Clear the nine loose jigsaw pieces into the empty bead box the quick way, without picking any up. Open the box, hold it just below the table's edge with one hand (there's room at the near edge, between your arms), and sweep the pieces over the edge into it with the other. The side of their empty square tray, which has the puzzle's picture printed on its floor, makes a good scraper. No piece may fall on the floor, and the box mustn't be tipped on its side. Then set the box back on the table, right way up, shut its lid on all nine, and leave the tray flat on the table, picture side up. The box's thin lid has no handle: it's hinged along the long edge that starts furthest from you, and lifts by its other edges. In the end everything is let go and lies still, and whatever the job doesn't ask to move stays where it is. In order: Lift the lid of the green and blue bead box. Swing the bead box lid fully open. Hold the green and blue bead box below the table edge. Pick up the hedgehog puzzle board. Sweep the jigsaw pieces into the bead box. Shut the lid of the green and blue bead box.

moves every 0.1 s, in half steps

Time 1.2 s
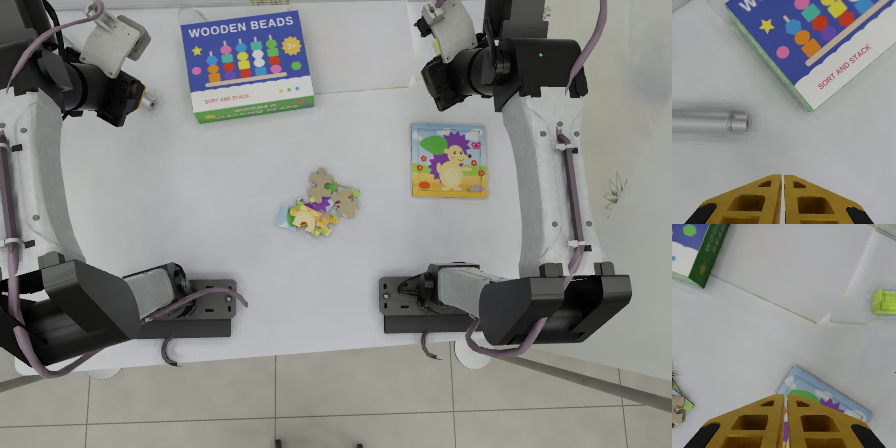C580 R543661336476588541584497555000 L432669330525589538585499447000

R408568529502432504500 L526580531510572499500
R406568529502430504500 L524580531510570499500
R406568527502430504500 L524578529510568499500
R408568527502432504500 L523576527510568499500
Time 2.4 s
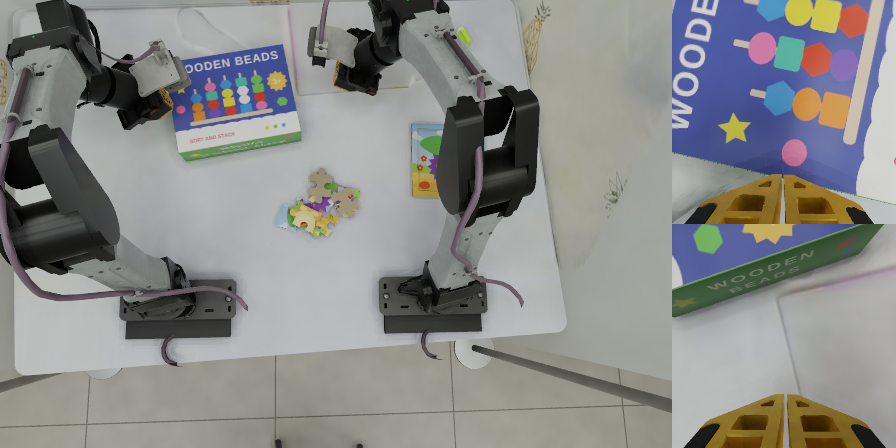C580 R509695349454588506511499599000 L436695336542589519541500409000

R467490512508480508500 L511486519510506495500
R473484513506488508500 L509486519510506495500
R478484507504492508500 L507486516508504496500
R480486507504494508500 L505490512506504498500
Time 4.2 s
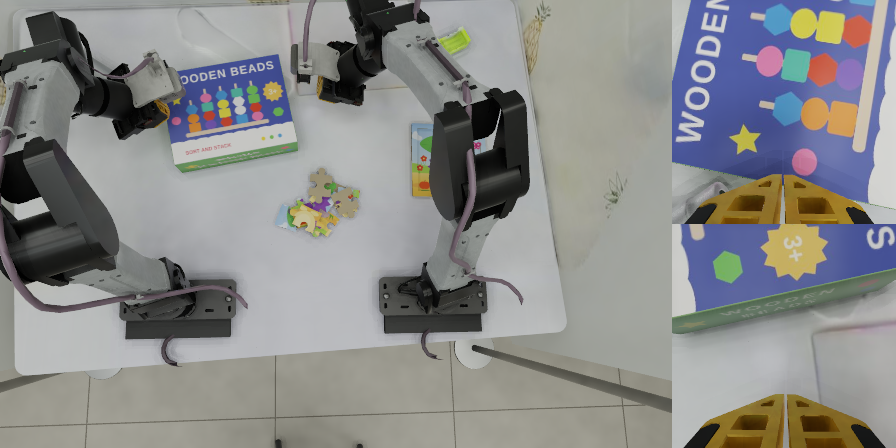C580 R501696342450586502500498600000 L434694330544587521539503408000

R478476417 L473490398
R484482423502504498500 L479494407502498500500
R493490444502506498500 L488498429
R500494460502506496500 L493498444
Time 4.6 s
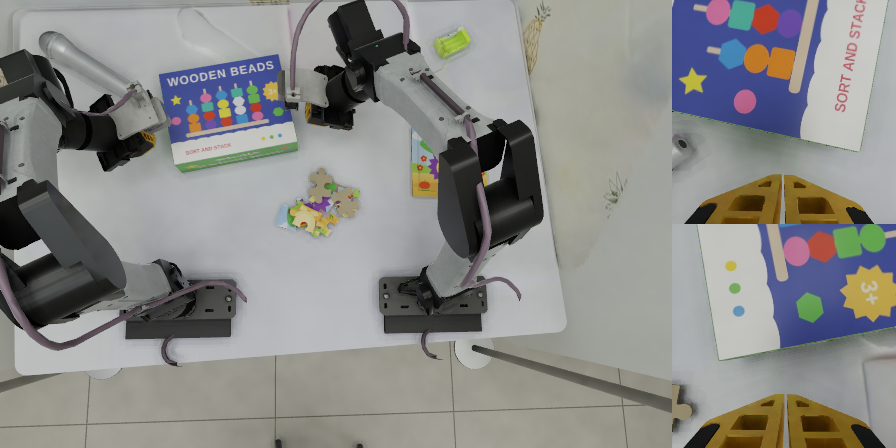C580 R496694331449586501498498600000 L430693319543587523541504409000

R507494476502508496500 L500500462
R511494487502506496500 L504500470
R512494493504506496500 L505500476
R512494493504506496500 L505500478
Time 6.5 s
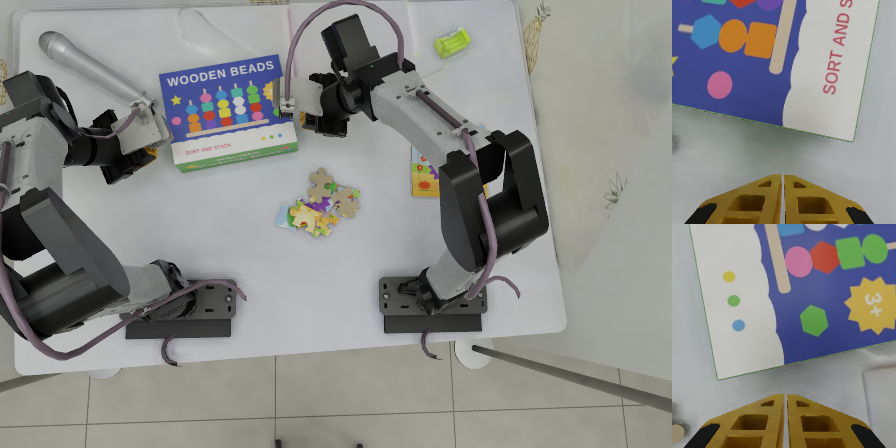C580 R493697330448585508500491600000 L429699316542587526540508409000

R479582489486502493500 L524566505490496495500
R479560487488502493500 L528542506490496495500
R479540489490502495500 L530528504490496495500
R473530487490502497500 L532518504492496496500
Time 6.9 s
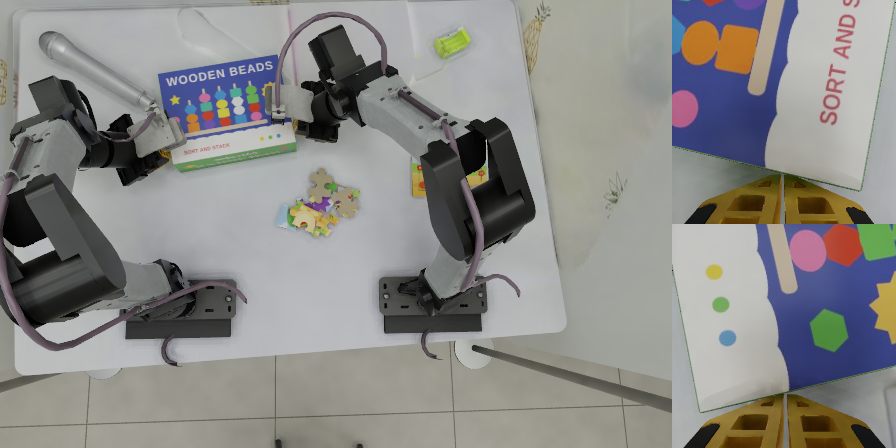C580 R491703330450586507501492600000 L433705317543587525540507409000

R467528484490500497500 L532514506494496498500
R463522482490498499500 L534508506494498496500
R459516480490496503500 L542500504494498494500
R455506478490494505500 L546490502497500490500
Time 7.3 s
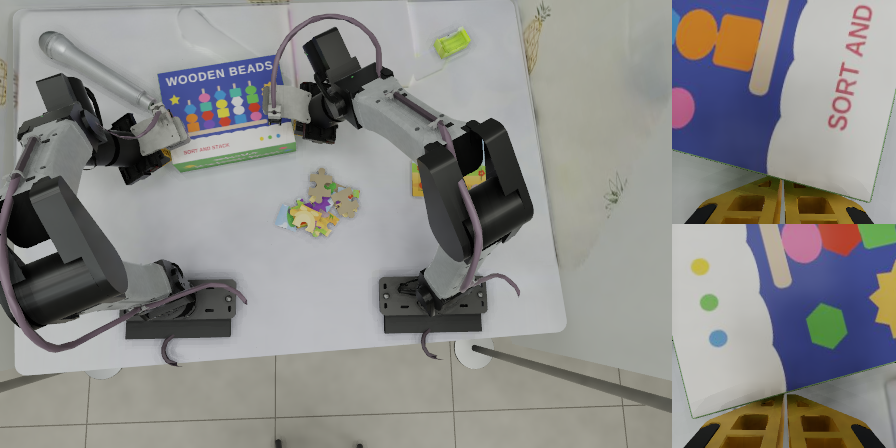C580 R491704330454588510505491600000 L432706317538589524542507410000

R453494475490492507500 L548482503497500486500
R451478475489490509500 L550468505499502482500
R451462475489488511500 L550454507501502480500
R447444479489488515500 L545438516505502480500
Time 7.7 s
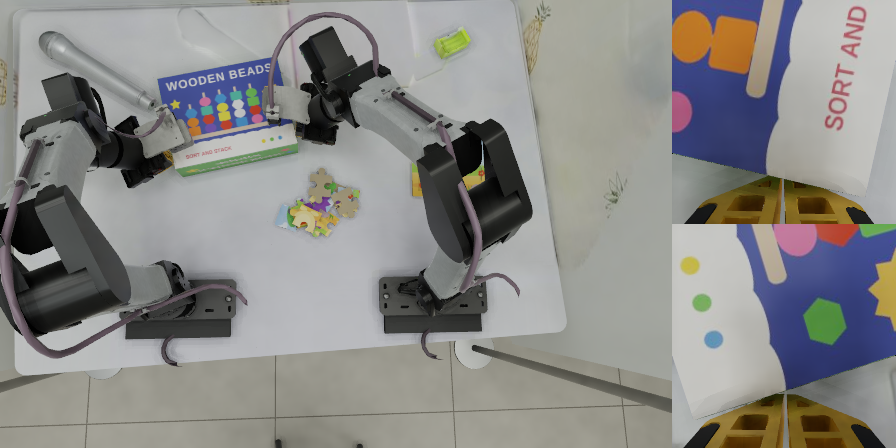C580 R492703329459591509506493600000 L434704314536591520543503410000

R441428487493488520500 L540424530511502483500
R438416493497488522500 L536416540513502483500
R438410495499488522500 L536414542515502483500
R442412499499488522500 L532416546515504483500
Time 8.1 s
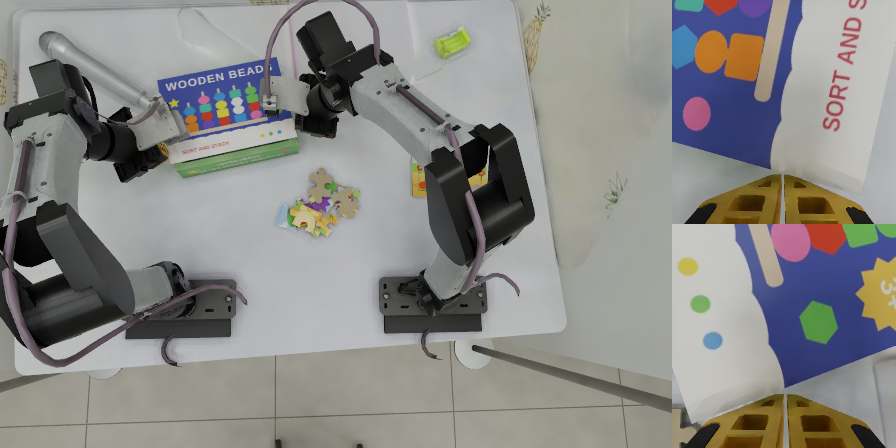C580 R492697330460591507506495600000 L434697315536592519543502410000

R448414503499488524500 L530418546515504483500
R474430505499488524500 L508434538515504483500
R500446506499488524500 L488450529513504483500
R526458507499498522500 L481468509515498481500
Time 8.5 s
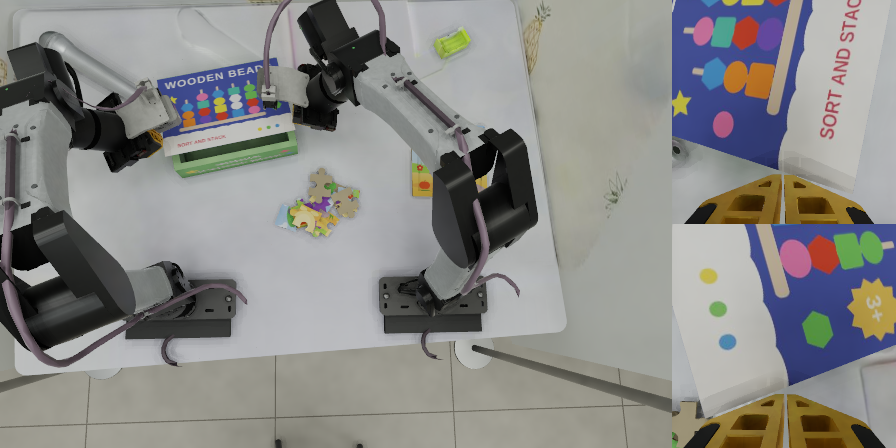C580 R491690330457590505504497600000 L434688317541589521543502410000

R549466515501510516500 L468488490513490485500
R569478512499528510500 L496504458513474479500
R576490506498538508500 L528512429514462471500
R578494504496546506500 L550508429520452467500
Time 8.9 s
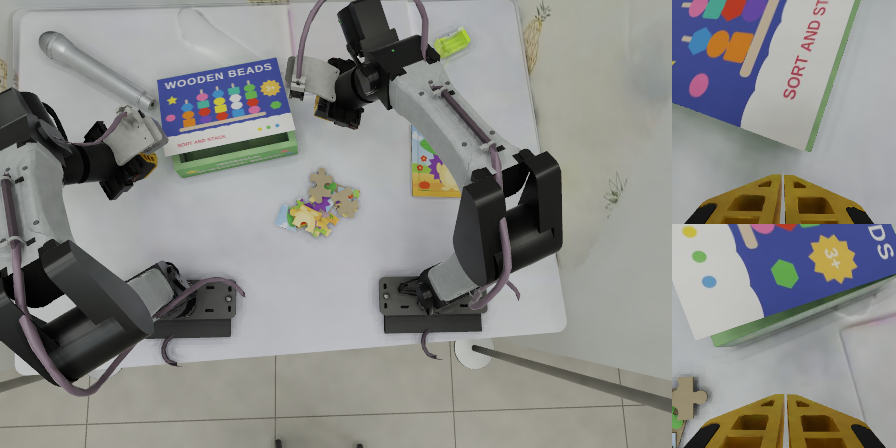C580 R502686332452587513518495598000 L433689307546582535557503418000

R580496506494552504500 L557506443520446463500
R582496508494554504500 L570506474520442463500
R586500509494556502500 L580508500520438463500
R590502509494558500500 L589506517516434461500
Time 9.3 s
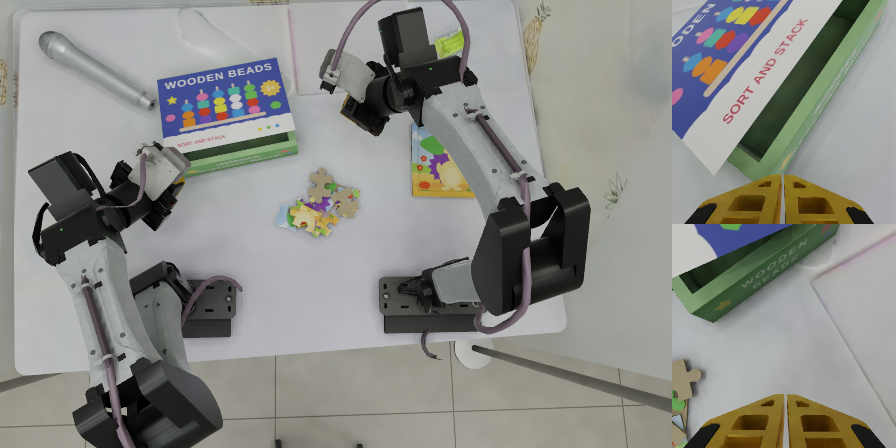C580 R515685332455586524543497590000 L445690303541566563574516435000

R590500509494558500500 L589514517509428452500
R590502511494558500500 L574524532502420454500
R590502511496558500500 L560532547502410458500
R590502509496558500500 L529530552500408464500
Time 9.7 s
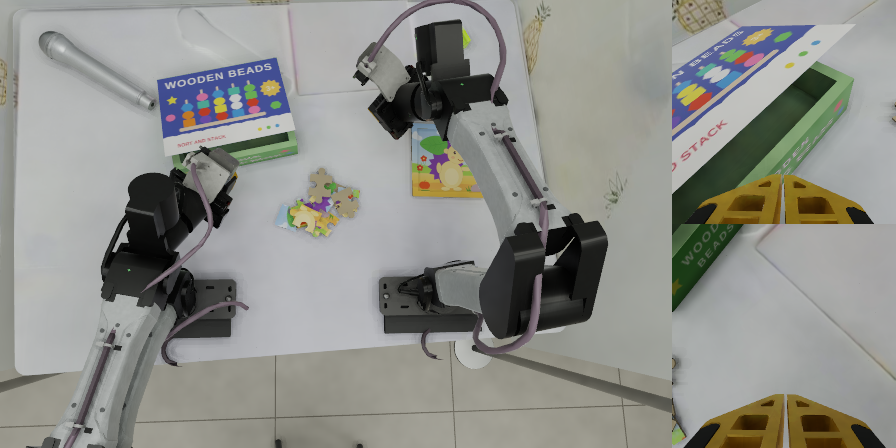C580 R528684333463586535567498574000 L466690307543550575584509446000

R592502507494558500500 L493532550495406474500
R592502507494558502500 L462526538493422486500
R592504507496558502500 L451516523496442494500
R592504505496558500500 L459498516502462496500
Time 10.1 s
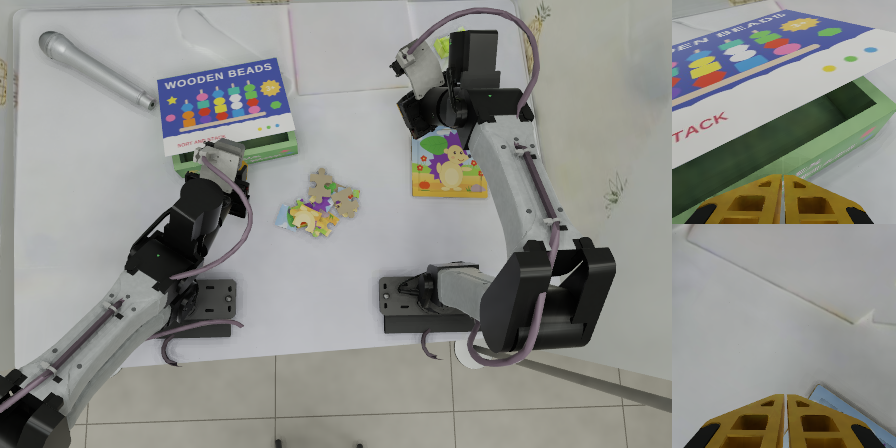C580 R541684334474586543585500552000 L465695311524551583596500472000

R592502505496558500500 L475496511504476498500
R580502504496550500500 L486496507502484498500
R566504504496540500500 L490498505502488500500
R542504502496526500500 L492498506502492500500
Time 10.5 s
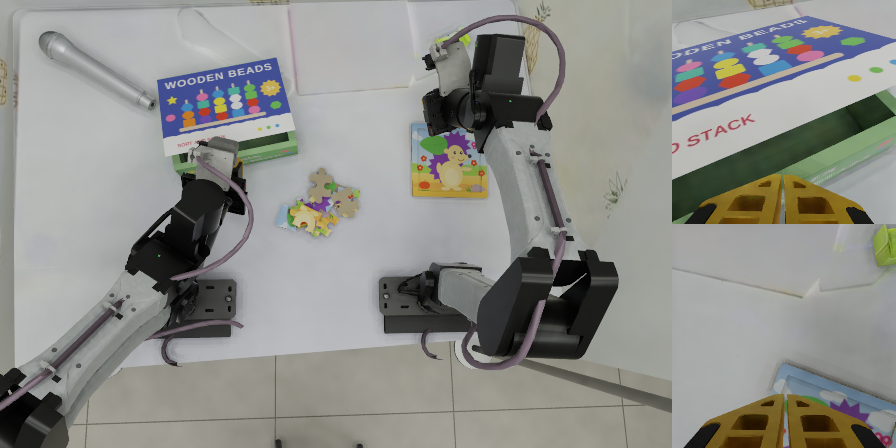C580 R552683334484587547595501532000 L463694312519549585598500479000

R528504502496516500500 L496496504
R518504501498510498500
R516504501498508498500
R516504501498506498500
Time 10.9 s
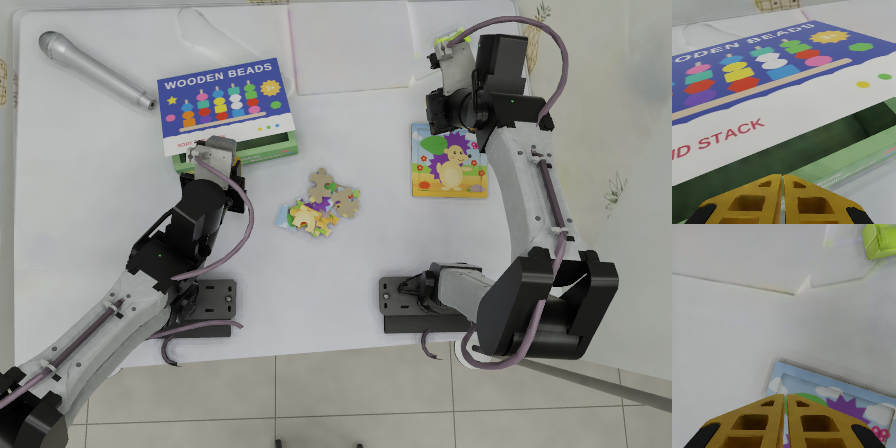C580 R553683334485587547596501528000 L462693312517549586598500481000

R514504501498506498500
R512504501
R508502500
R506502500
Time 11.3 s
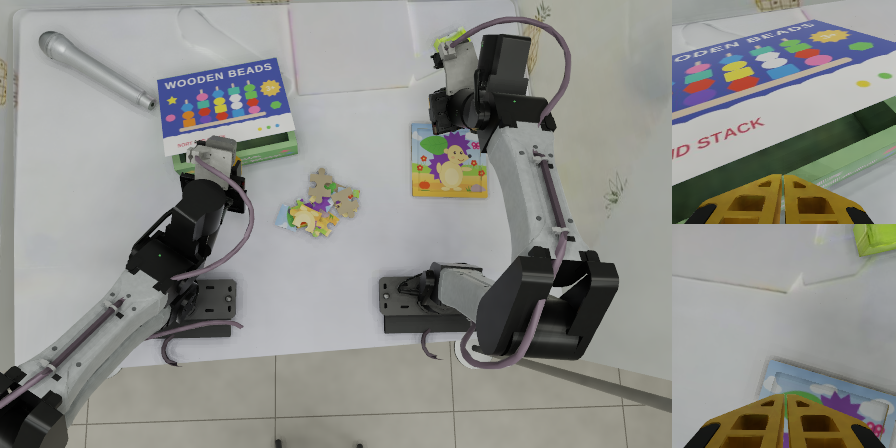C580 R554684334487587547596500526000 L462693312517549586598500481000

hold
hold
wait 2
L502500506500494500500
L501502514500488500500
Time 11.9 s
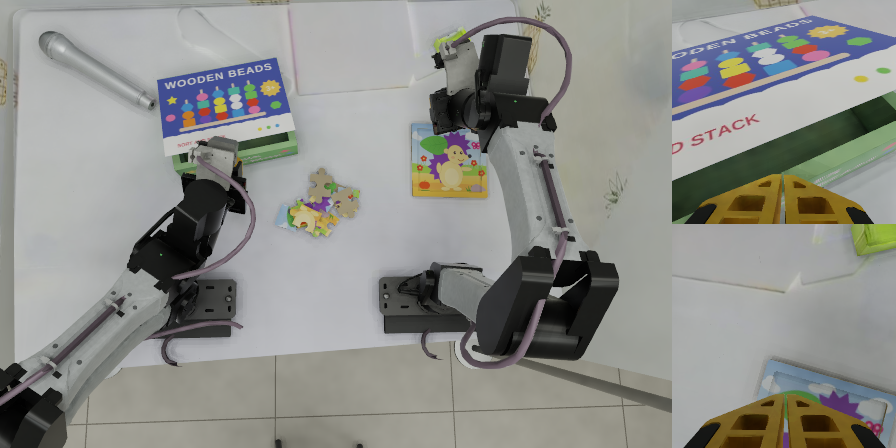C580 R555684334487587547597500526000 L463695312517550585598501480000

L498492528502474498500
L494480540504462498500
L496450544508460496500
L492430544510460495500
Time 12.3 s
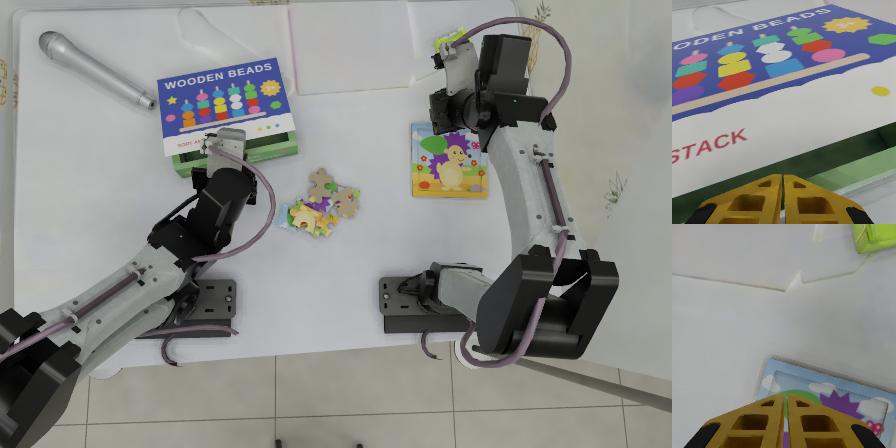C580 R555684334487588547597500526000 L464696315506554584599504490000

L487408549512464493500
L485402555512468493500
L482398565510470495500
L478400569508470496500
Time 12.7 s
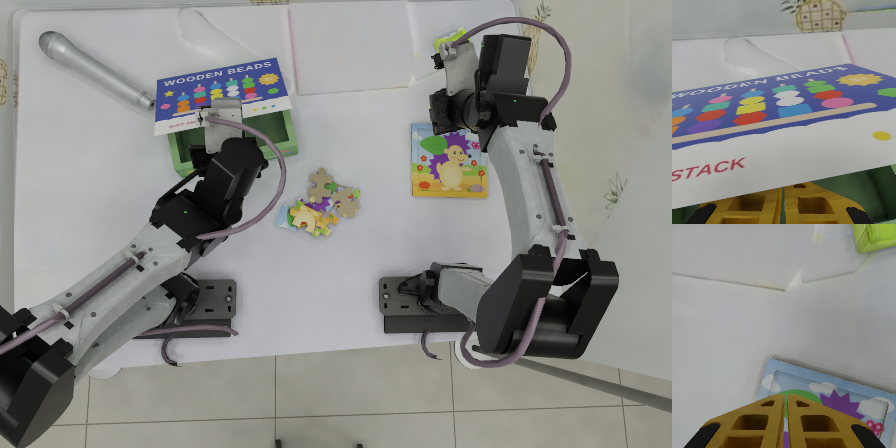C580 R555684334487588547597500526000 L464682323494553585600503506000

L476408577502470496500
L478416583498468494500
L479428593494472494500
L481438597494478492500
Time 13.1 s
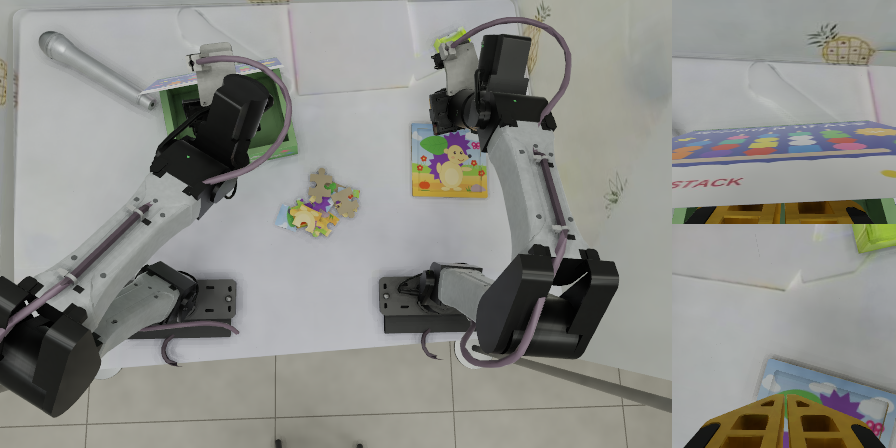C580 R555684334487588546597500526000 L461671336481557580598504520000

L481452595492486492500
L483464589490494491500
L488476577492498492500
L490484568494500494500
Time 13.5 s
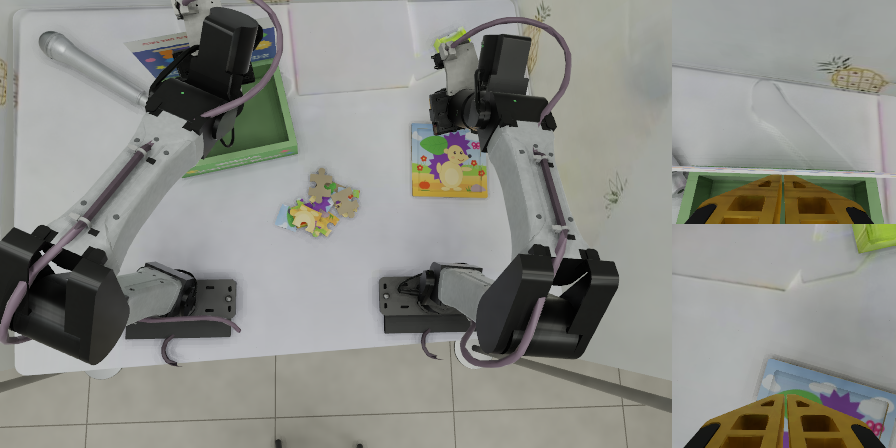C580 R555684334487588546597500526000 L458667350479563575597501526000

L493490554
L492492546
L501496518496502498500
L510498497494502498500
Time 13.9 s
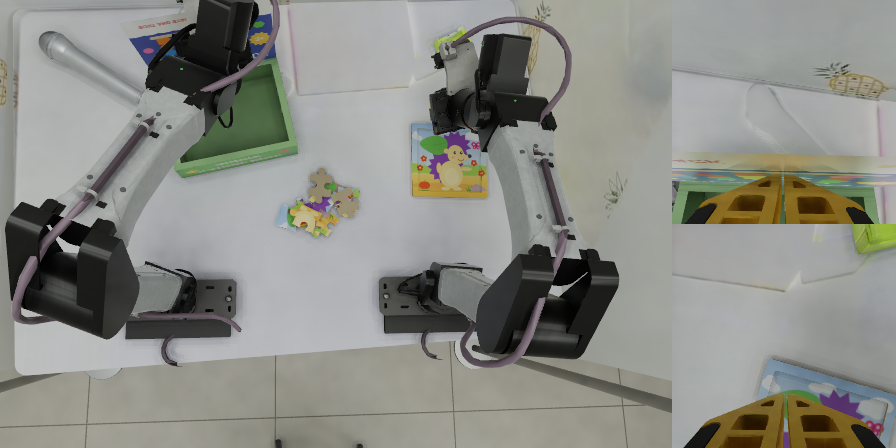C580 R555684334487588547597500526000 L458668354480565573597501525000

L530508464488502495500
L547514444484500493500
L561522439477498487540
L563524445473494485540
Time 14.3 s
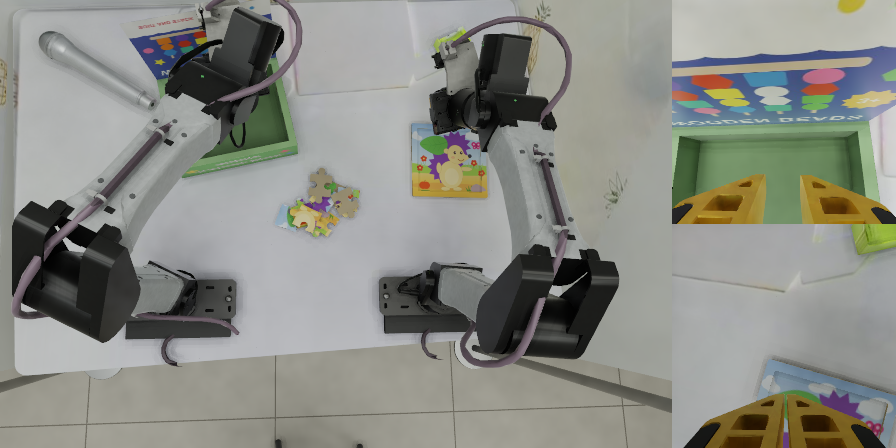C580 R555684334487588547597500526000 L464675344482576562598506521016

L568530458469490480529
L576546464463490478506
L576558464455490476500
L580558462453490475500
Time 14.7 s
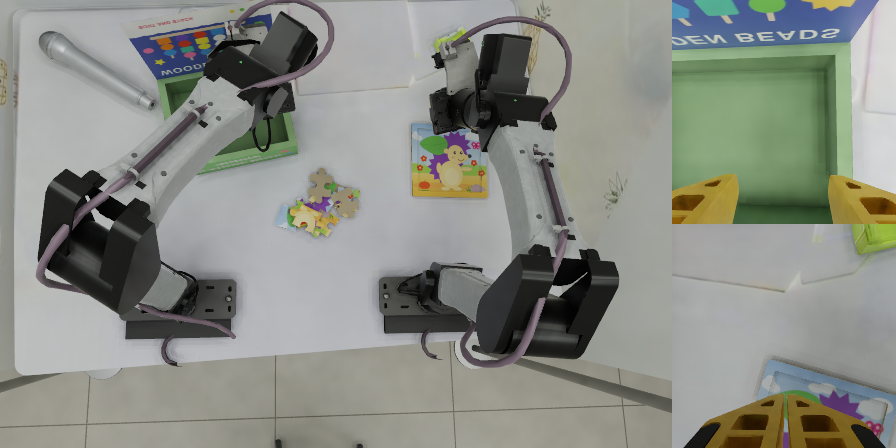C580 R555684334487587547597500526000 L476684334485591538597506522044

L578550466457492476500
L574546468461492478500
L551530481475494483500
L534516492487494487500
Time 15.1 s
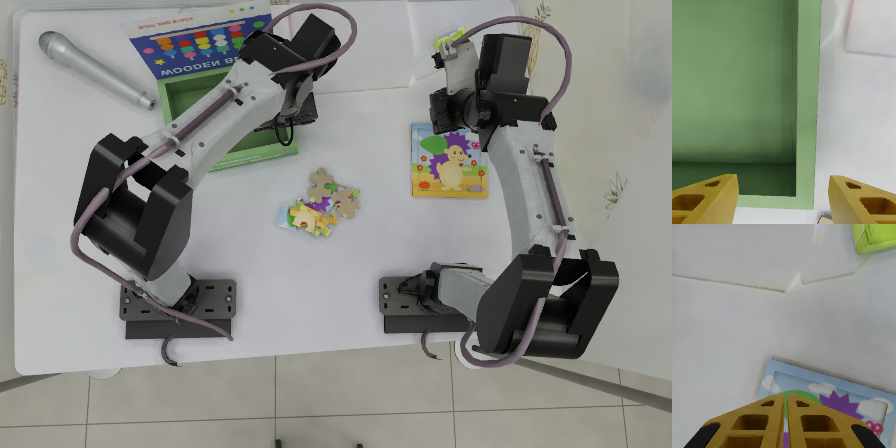C580 R555684334487587547597500526000 L484691329491598519597504523044

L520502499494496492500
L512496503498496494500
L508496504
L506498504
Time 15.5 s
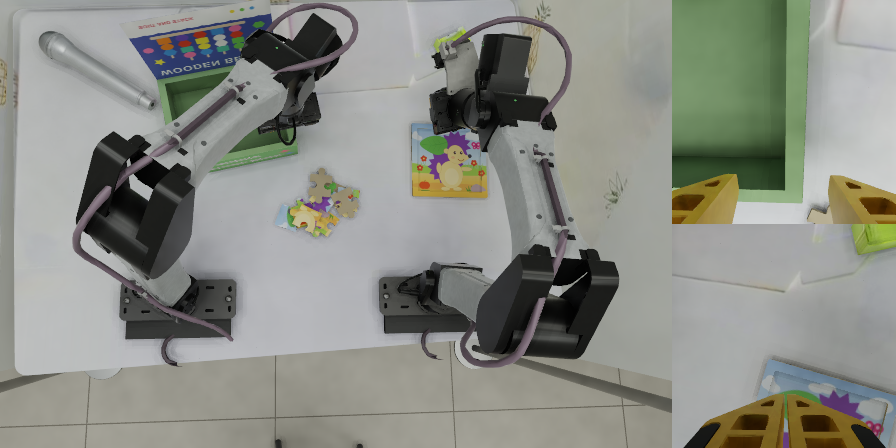C580 R555684334487587547597500526000 L486692328494598517597501524044

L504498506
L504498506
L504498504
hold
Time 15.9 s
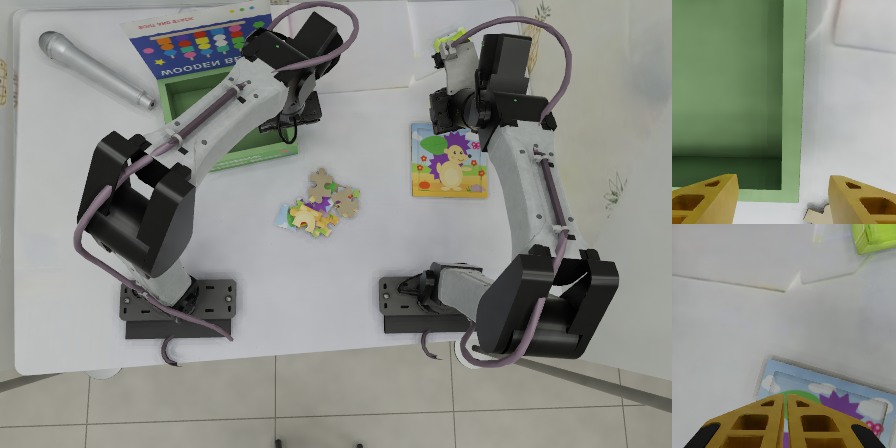C580 R555684334487587547597500526000 L487691329495598517597501525044

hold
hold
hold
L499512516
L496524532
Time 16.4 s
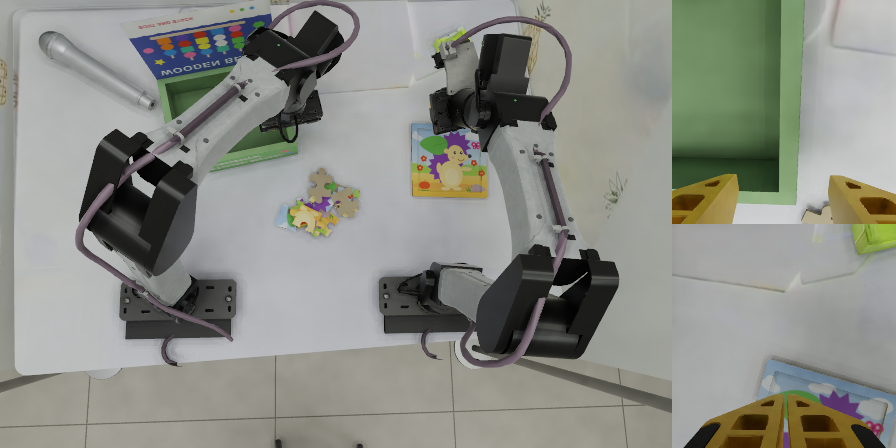C580 R555684334487587547597500526000 L487692329495598517597501525044

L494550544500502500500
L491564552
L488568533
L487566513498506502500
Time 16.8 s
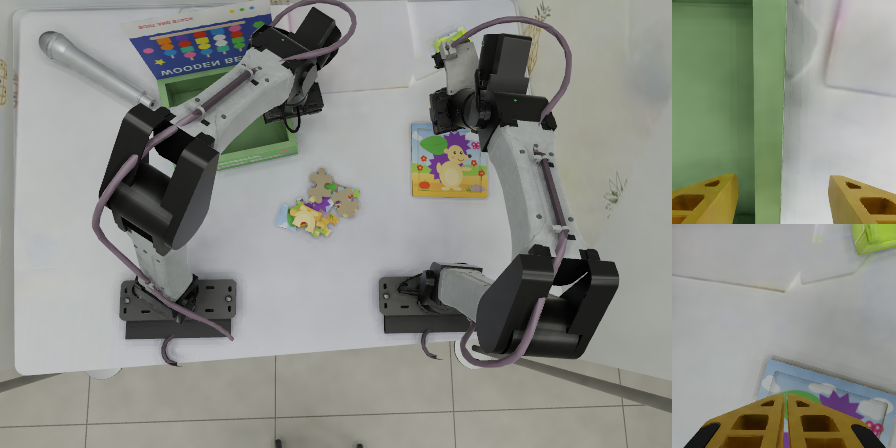C580 R555684334487587547597500526000 L488701337496598519596499526044

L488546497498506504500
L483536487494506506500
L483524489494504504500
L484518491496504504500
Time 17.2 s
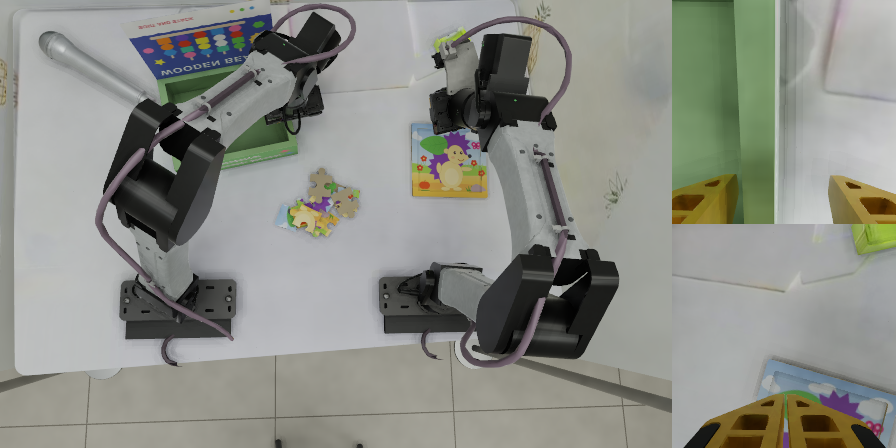C580 R555684334487587547597500526000 L488704337496598518597499525044

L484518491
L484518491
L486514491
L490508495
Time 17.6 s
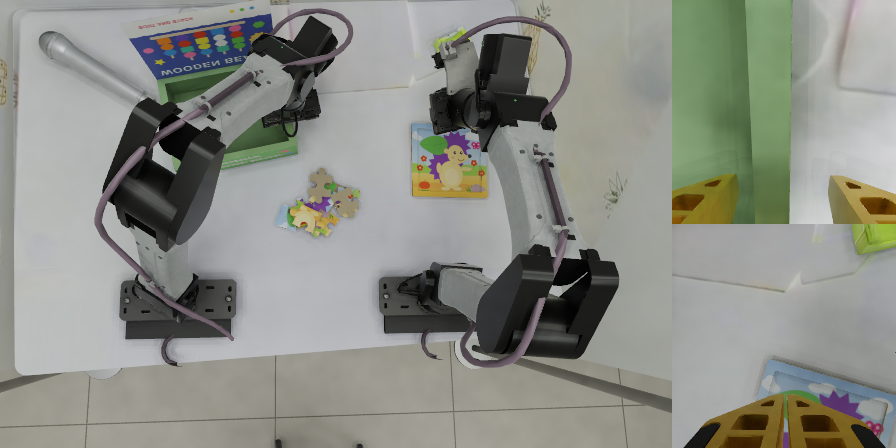C580 R555684334487588547597500526000 L487706336495598517597501524044

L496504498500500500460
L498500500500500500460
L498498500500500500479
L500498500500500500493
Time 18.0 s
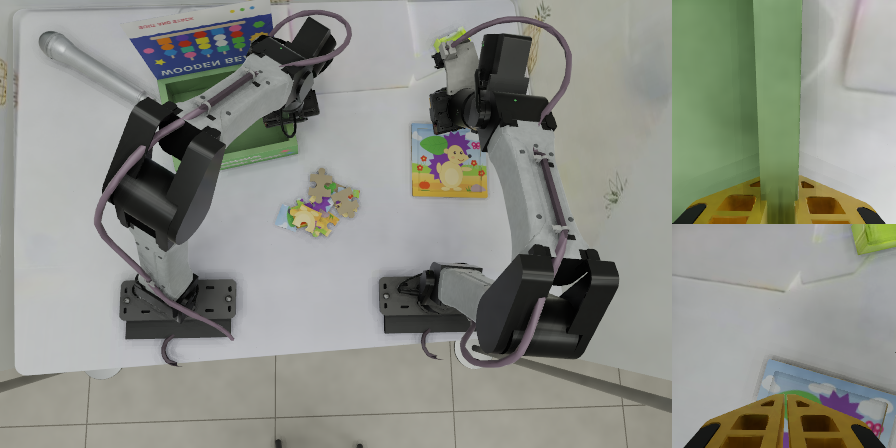C580 R555684334487588547597500526000 L486707336495598517597501524007

L500498500500500500494
L500498500500500500494
L500498500500500500494
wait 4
L500494498
L500488498
L500476494
L502466492
L503452488502510498494
L503438484504516498494
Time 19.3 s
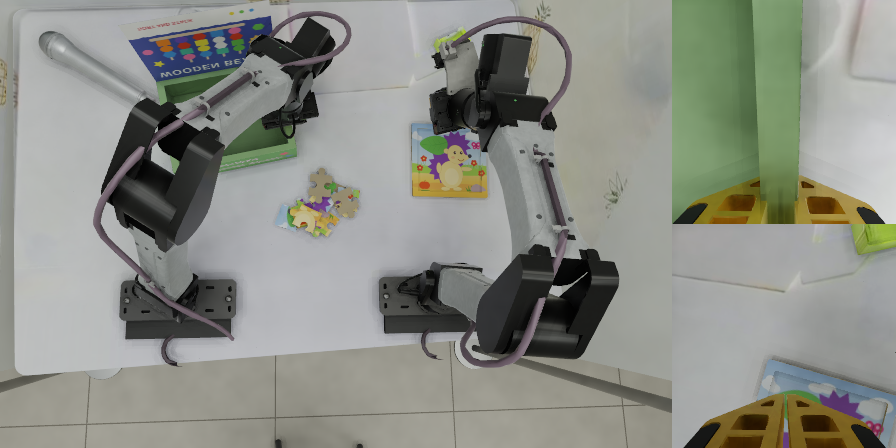C580 R555684334487587547597500526000 L486706335495599514597502523007

L505428484508528498494
L505420490512538497494
L500420494516552497494
L497428490516562499494
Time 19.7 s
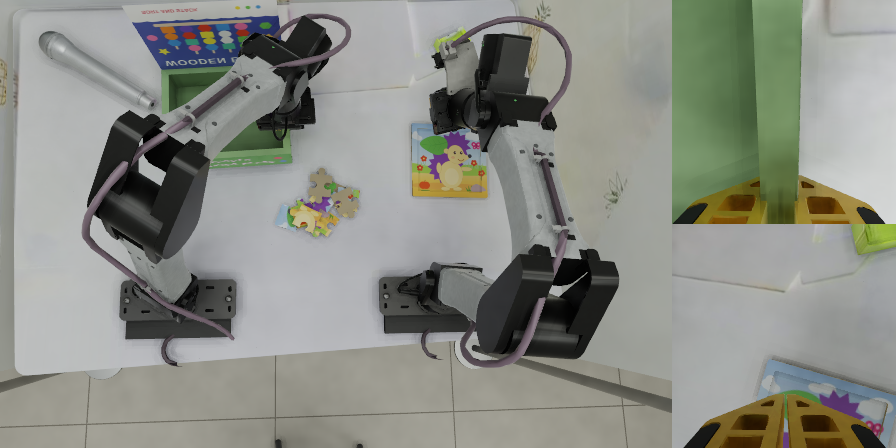C580 R555684334487588547597500526000 L486701330500599511600499504007

L495438488516572501494
L495444488516576501494
L493444488516578501494
L493442490516578499494
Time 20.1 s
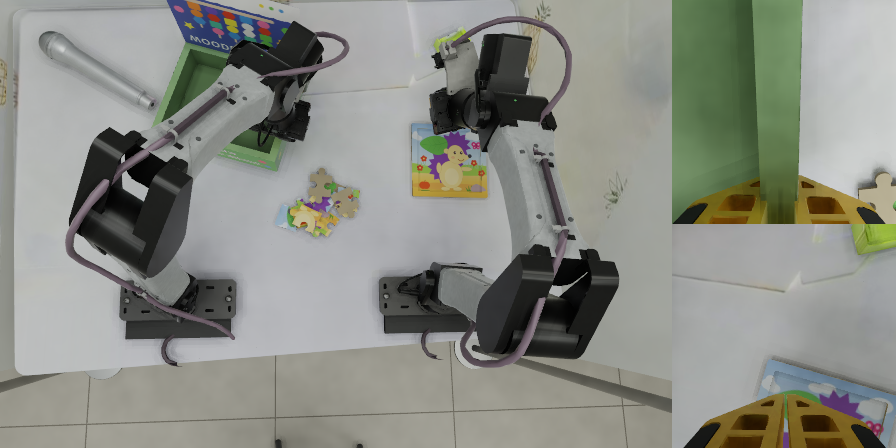C580 R555684334487588547597500526000 L486698325506599509595497469007

L493442490516578497494
L493444488518578497494
L491448481518580497494
L489450477518580495494
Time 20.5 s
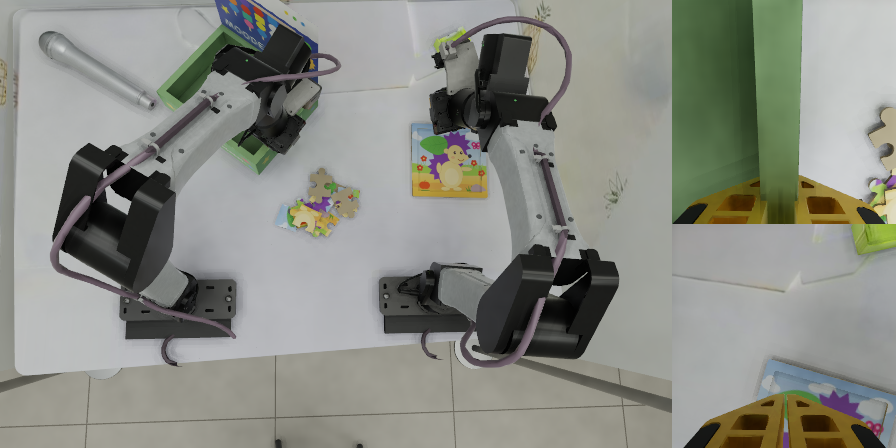C580 R555684334487588547597500526000 L484696320511599504577494436007

L485452475518580495494
L485454473518580493494
L484456469518580493494
L486458465519582491494
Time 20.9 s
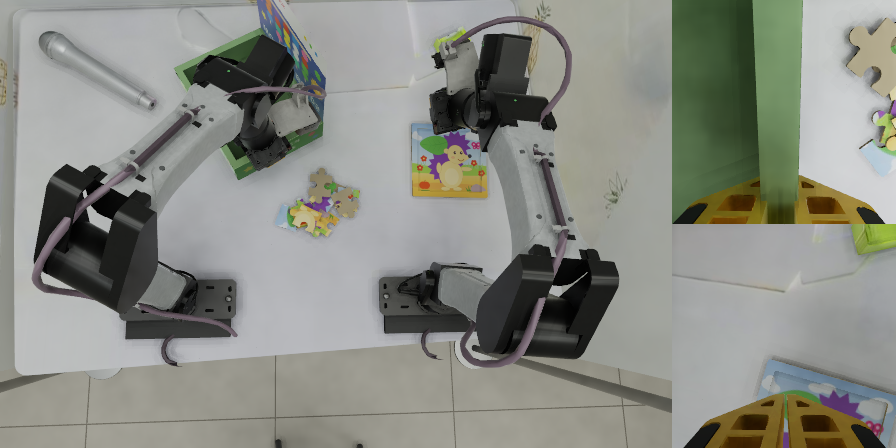C580 R555684334487588547597500526000 L480695313513599498548492412006

L486460465519582491494
L488462465519582489494
L490464463519582487494
L492464464517580487494
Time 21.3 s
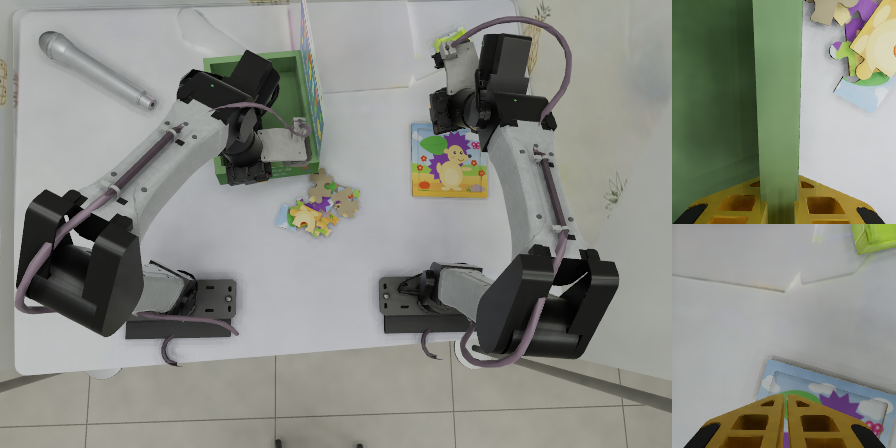C580 R555684334487588547597500526000 L475694304513599492511491401006

L494464462517580487494
L498466462515580485494
L502468458515582483494
L506470454513582483494
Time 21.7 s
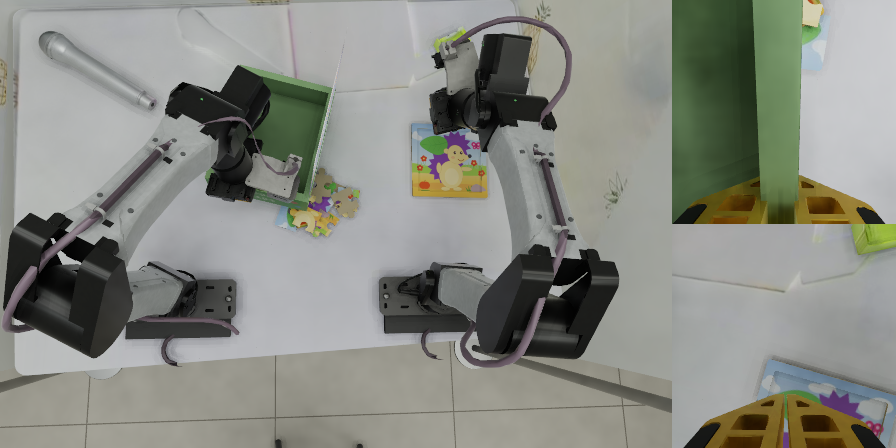C580 R555684334487588547597500526000 L472693297511599487479490403006

L511472451513582483494
L515474447511582483494
L517476445511582481494
L515476445511580481494
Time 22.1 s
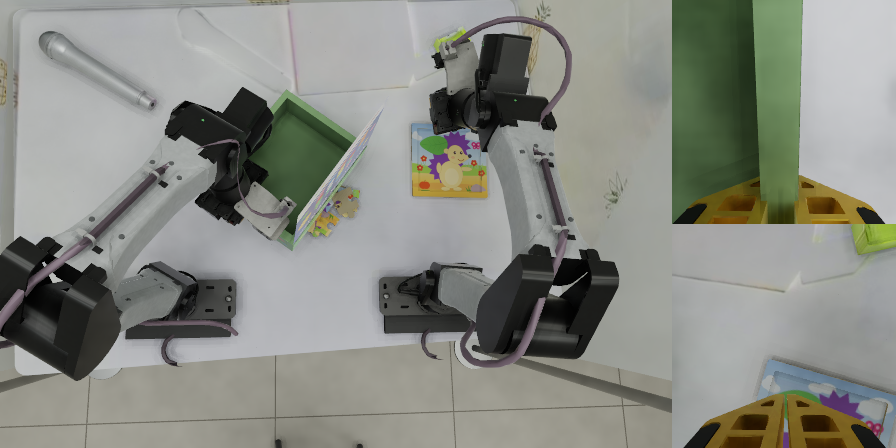C580 R555684334487588547597500526000 L471692286507598483439491421006

L517478437509580482494
L518478429507578482494
L525480413505576482494
L527482403505574482494
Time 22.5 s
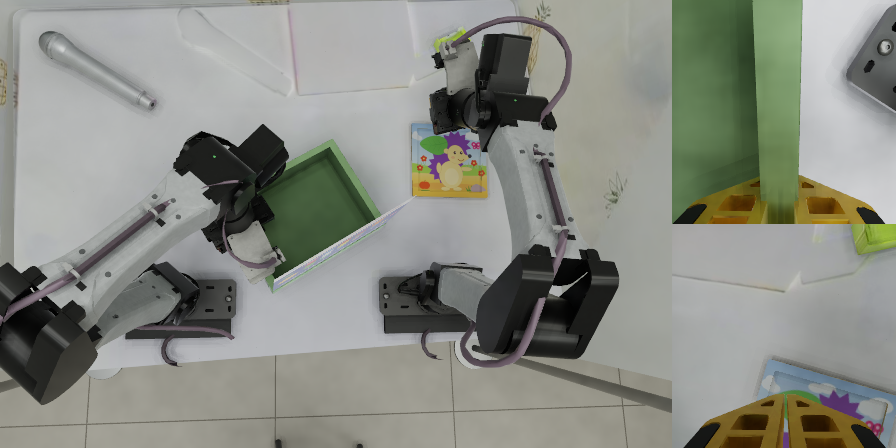C580 R555684334487588547597500526000 L472691273501598481412492452006

L532482386503568482494
L531484373501558484494
L528486359499542486494
L522486351495526488494
